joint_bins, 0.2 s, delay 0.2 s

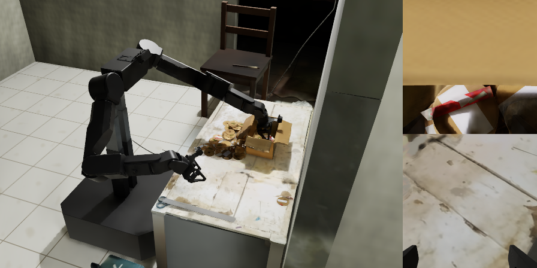R joints -22 49 20 -93 -56 22 50, 480 -289 141, 60 47 -65, 61 -79 0, 67. L joints 62 -15 -61 30 62 14 -54, 679 250 37, 38 3 -92, 5 -100 -1, 67. Camera 899 -1472 1210, -27 78 -56, 94 33 0

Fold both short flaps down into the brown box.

129 124 129 125 132 122 125 160 128 122 128 143 127 137 120 172
